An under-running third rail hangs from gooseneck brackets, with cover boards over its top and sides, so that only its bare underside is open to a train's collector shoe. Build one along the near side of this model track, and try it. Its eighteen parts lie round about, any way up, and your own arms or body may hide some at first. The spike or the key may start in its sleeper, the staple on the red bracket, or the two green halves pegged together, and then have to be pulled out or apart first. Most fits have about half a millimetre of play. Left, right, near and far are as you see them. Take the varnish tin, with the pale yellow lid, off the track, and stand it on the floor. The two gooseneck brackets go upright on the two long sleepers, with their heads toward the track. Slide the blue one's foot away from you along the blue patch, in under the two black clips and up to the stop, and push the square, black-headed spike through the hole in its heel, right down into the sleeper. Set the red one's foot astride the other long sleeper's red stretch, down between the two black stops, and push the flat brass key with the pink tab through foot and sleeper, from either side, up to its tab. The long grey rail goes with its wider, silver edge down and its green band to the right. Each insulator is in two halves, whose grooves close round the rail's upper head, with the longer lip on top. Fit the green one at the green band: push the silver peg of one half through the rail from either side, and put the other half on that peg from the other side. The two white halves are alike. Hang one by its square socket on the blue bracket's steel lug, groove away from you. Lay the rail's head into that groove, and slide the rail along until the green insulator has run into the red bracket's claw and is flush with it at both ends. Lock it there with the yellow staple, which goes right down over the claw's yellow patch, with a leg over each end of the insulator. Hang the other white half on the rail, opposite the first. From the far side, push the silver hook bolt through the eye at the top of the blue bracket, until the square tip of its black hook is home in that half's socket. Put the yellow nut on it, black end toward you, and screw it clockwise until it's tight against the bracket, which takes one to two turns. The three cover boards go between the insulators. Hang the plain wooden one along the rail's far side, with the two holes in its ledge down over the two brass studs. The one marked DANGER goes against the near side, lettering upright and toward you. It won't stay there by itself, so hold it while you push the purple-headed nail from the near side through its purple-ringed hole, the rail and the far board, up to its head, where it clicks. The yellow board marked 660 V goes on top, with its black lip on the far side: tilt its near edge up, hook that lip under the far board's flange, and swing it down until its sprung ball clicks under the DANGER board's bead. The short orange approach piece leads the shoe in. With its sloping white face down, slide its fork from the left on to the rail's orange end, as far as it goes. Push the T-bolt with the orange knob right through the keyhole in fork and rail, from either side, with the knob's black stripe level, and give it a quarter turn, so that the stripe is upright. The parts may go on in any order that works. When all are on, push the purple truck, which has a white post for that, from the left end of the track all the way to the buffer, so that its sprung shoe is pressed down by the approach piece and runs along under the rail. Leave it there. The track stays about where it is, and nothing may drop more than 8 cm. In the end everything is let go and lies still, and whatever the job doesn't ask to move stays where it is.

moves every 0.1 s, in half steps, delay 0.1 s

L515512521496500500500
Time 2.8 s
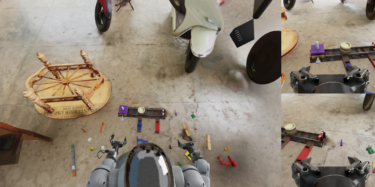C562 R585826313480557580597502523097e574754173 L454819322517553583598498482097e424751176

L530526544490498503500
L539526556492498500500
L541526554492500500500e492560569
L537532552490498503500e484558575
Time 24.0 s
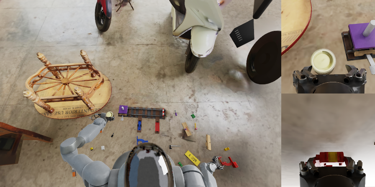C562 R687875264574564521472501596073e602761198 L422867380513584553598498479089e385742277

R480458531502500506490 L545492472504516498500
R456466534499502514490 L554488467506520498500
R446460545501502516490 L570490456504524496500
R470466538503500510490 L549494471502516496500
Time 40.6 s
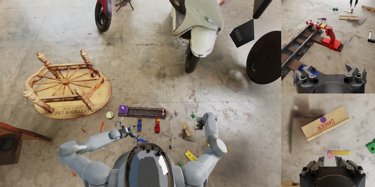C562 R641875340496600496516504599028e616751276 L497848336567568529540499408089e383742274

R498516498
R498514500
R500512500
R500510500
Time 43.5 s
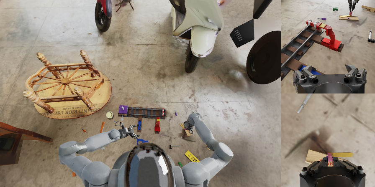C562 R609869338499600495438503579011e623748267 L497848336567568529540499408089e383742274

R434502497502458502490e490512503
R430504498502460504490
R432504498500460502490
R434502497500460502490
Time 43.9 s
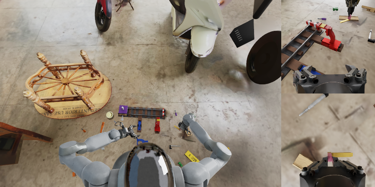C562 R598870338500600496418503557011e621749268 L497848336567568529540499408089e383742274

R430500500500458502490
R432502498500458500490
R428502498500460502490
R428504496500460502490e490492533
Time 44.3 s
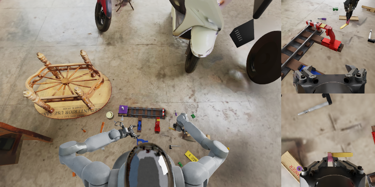C562 R586870339501600496405502531011e619750272 L497848336567568529540499408089e383742274

R456502498500476502490e496484530
R464506496500482500490
R466510496500482500490
R458508496500480502490
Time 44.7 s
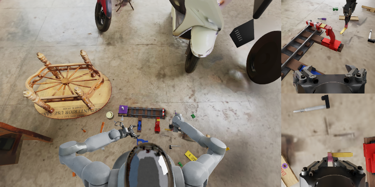C562 R578871339501600497401501515011e617748276 L497848336567568529540499408089e383742274

R468504500500486500490e492486530
R478510501500492500490e492484532
R486514501
R492518496
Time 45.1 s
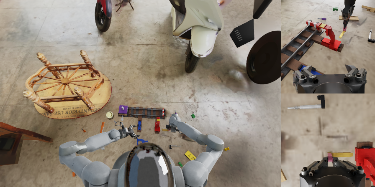C562 R573873339501600497400501509011e615747280 L497848336567568529540499408089e383742274

R492514502
R490514501e491492520
R492514500e491488524
R494510500
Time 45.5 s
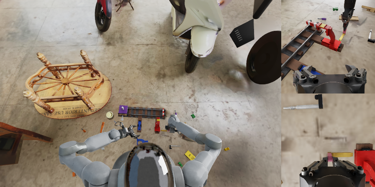C562 R571875339500600497400501509011e614747282 L497848336567568529540499408089e383742274

R496506498
R496502502
hold
hold
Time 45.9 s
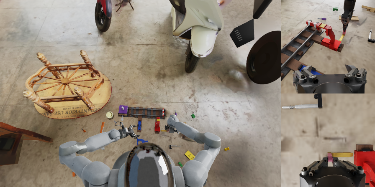C562 R571876339501600497400501508011e613747284 L497848336567568529540499408089e383742274

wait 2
R494500502
R490500503
R490500501
R492498502e495488518
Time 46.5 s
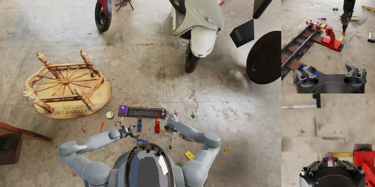C562 R569876339501600497400501508011e612747285 L497848336567568529540499408089e383742274

R494498502e495484520
R496500500
R492502496
R492500498
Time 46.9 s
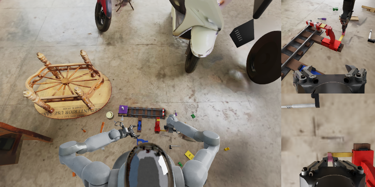C562 R569876340501600497400501509011e612745287 L497848336567568529540499408089e383742274

R490500501
R488500501e493490516
R486500501e491488520
R488500501
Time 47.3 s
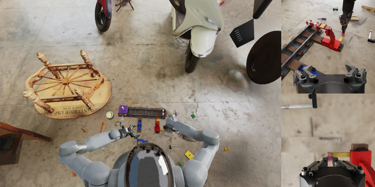C562 R567876340501600497400501509011e611745288 L497848336567568529540499408089e383742274

R482500501
R482498503
R484498503
R484498503
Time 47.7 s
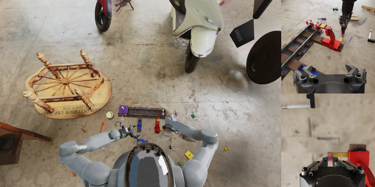C562 R565877340502600497400502508011e610744290 L497848336567568529540499408089e383742274

R480498503498498502490e491492517
R480498503e491490517
R478498503
R476498501
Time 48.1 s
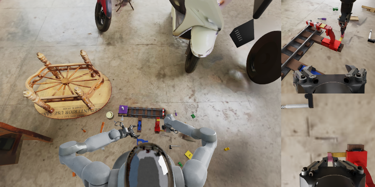C562 R563877340501600496400502508011e608744292 L497848336567568529540499408089e383742274

R480498501
R482498501
R478498501500500504490
R480498501
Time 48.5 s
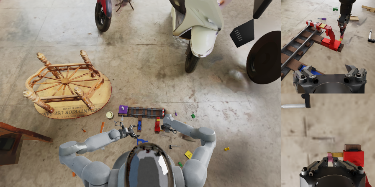C562 R561877340501600496400502508011e607744293 L497848336567568529540499408089e383742274

R478498501e493492512
R474498501e491492515
R478498501
R478498501
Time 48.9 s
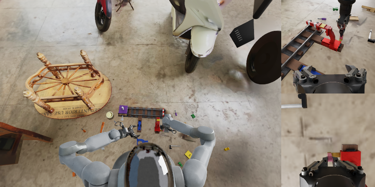C562 R559877340501600496400501508011e606743294 L497848336567568529540499408089e383742274

R478498501
R478496501
R478496501
R476498503
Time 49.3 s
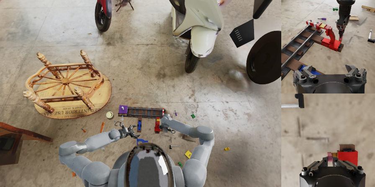C562 R557877340501600496400501508011e605744295 L497848336567568529540499408089e383742274

R476498503
R478496501
R482496501
R480498501e495492510
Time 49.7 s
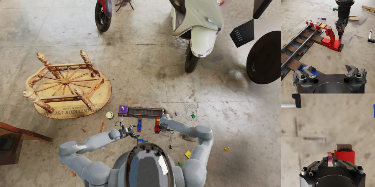C562 R555877340501600496400501508011e603744296 L497848336567568529540499408089e383742274

R480498501e495492510
R482496501
R484496501
R482496501
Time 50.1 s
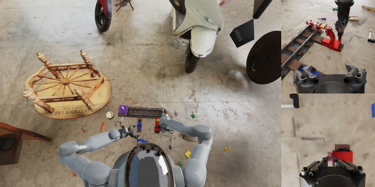C562 R553877341501600496400501508011e603743297 L497848336567568529540499408089e383742274

R480496501
R482496501
R484496501
R484496501
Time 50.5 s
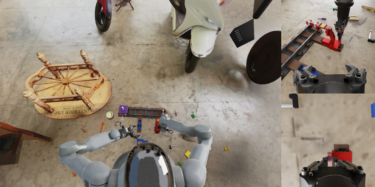C562 R553877341501600496400501508011e602744297 L497848336567568529540499408089e383742274

R484496503
R486496503
R488496501
R488496501
R490496503
R490498503
R492498500
R494498500
R496498500
R496498500500500500514
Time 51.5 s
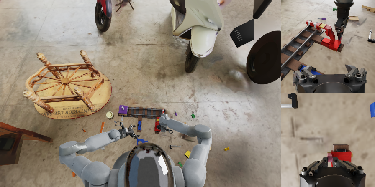C562 R552877341501600496400501508011e602744297 L497848336567568529540499408089e383742274

R494498500500500500510
R496500500500500500508
R502500502
hold
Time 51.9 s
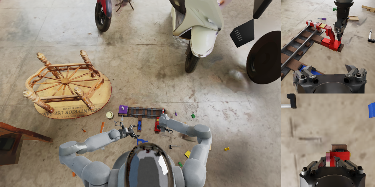C562 R551876341500600496400501508020e602743297 L497848336567568529540499408089e383742274

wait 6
R496474492496508504500
R491446484492516508500
R483460483491526513500
R481488477489530515500
R490508468485532513534
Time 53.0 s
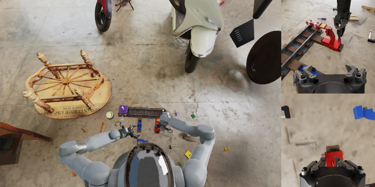C562 R546869337490599489403493524020e606742295 L497848336567568529540499408089e383742274

R495510472485532513534
R495508476487532513524
R495508474485534513507
R495510474485534513500
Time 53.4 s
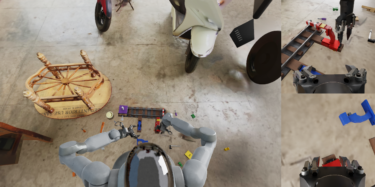C562 R542871330476595482413487547053e608745291 L497848336567568529540499408089e383742274

R493510478487532513500
R495510476485532513500
R495510474485534513500e512522463
R495510476487534513500e514522461
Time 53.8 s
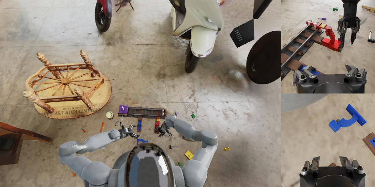C562 R538872325461590480428484568053e610748286 L497848336567568529540499408089e383742274

R493508474485532513500
R495508478485532513500
R495510476485534513500
R497512472485534513500
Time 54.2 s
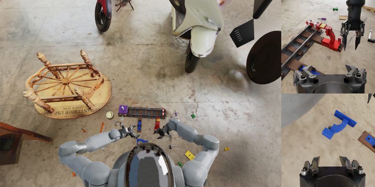C562 R533873320447583481448486584053e612751280 L497848336567568529540499408089e383742274

R495510472485532513500
R493510474485532513500
R493510474485532513500
R495510472487530511500
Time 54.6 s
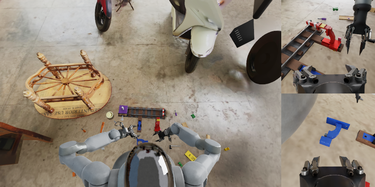C562 R529873314434574487471491595053e614754273 L497848336567568529540499408089e383742274

R497510476488526509500
R497506478490520509500
R497506484492514506500e502514470
R499506486492514504500e501512472
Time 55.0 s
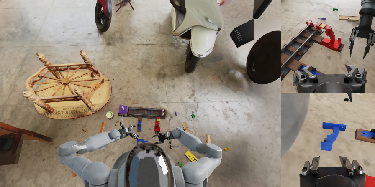C562 R526874311428569492486497599053e615756267 L497848336567568529540499408089e383742274

R497504488494514504500
R495504486494514506500
R497506484492512506500
R501506488496506502500
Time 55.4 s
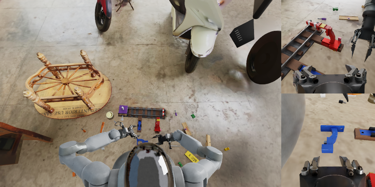C562 R524875309424565497496501600053e615758263 L497848336567568529540499408089e383742274

R504504494
R504502496
R506502494
R506504494
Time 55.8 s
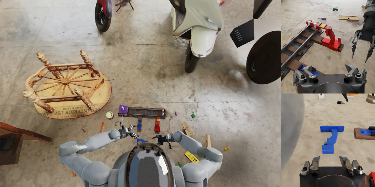C562 R524875309424565497497501600053e615759262 L497848336567568529540499408089e383742274

R506504494
R506504494
R506504494
R506504494
R504502496
R502502496
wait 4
R478510497
R460518498
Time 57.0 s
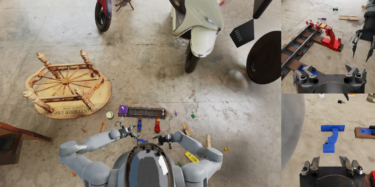C562 R524876308425566497497501600053e614759263 L497848336567568529540499408089e383742274

R450520495
R462516496
R474516497
R480516499
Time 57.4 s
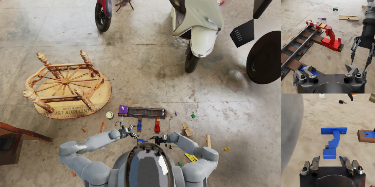C562 R516879308424565497497501600053e610763264 L497848336567568529540499408089e383742274

R482516499
R486514499
R488510499
R488510499
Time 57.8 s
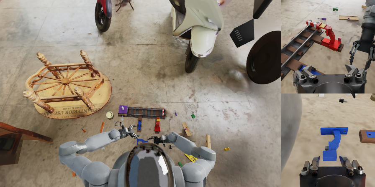C562 R514881308424565497497501600053e607764264 L497848336567568529540499408089e383742274

R488508501
R490508501
R492506500
R496504500500500500460
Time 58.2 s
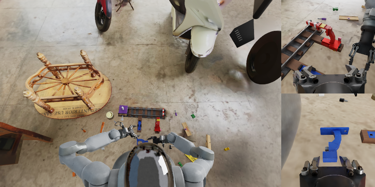C562 R512883308424565497497501600053e606765265 L497848336567568529540499408089e383742274

R496500500500500500460
R498500500500500500460
R500500500500500500463
R500500500500500500463
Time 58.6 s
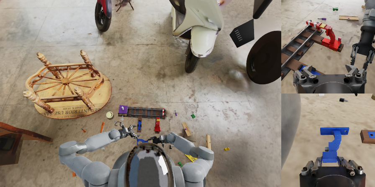C562 R512883308424565497497501600038e606765265 L497848336567568529540499408089e383742273

R498500500500500500463
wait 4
R498472502504496498490 L470500498500494500500
R496442504508494496490 L440500495500490500500
R494424508510492497490 L425504492498488502500
R495440510514488495490 L431500492498488500500
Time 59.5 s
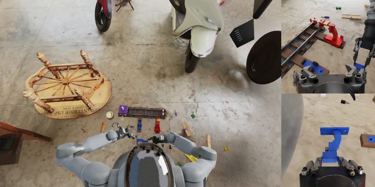C562 R511875308427568497494498600038e610762265 L487849335565569532545499411089e379739269

R495460512520484493490 L433498491500488500500
R491468511520484491490 L429502492500488500500
R491474511518484491490 L431500492500488500500
R489474511520482493490 L427500492500488500500
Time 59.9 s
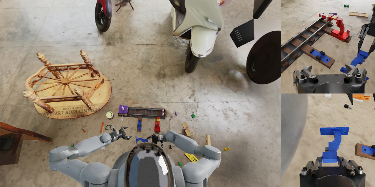C562 R511870310432573498482485597038e614758266 L473848334562568538553499415089e374733263

R491478511518484493490 L430500494500488500500e480480463
R490480509518484491490 L430502494500488500500e482480463
R491480511520484491490e502496504 L428500494500488500500
R489480511518484493490e502498502 L425502492498488502500
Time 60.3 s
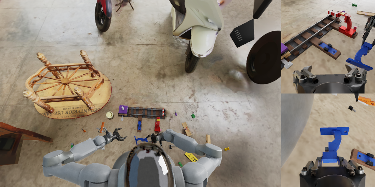C562 R510867312438578501469474591038e615756268 L459848333560568543560498420089e370729257

R489478513522482491490 L458502496498492502500
R489474517527478487490 L488502499
R485472515527474489490
R485474513528474491490
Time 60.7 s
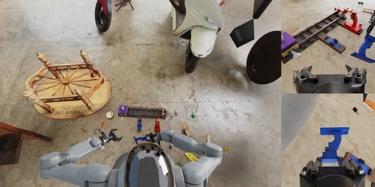C562 R509863316444583507453462579038e615754270 L453848332557569544563499422089e369726255

R487478513527474489490
R487480511528474491490
R485480513528474491490
R487482511528474491490
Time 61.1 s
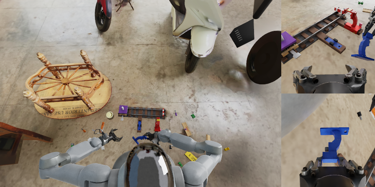C562 R509861319449585514436452560038e615752274 L453848332557569545563498422089e369726255

R485482511526474493490
R485486511526472493490
R485488511528472495490e498498506
R485488511528472495490e498500502
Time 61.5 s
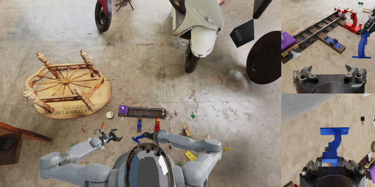C562 R507858324451584523423446535038e615751277 L453848332557569545563498422089e369726255

R486490509526472495490
R486490509526472495490
R487492511526472495490
R488494509524470497490
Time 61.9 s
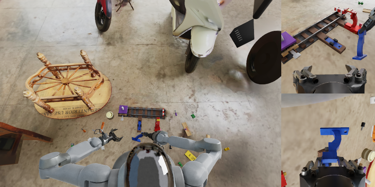C562 R505856327449581529417445508038e615750278 L453848332557569545563498422089e369726255

R489494513524470497490
R495496516526472495490
R495498514524470495490
R493498510522468495490
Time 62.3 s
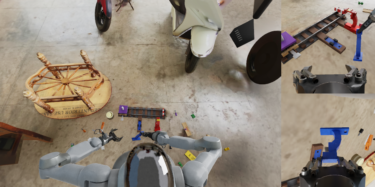C562 R502855330444577532417449479038e615748281 L453848332557569545563498422089e369726255

R493496516524470495490
R493496516524470495490
R493498514522468495490
R493498514520468493490
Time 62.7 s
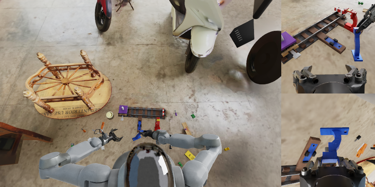C562 R500853334439573531424457452038e614745284 L453848332557569545563498422089e369726255

R493496516520468493490e495492514
R491494517520466495490e493494514
R495496520520468495490
R495496522520468495490
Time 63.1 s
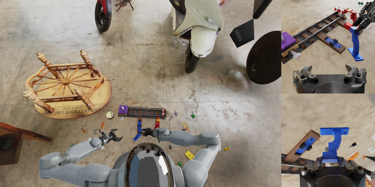C562 R498852338435571526437469429038e612743288 L453848332557569545563498422089e369726255

R493496516518466495490
R493496518518466493490
R493496520518466493490
R493496518518466495490
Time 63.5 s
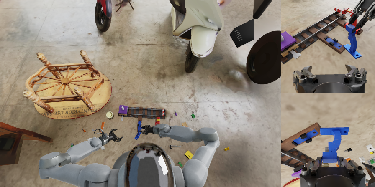C562 R496850341432571518457481412038e609740294 L453848332557569545563498422089e369726255

R493496518518466495490
R493496520518466493490
R491500522518466495490
R491504522518466495490
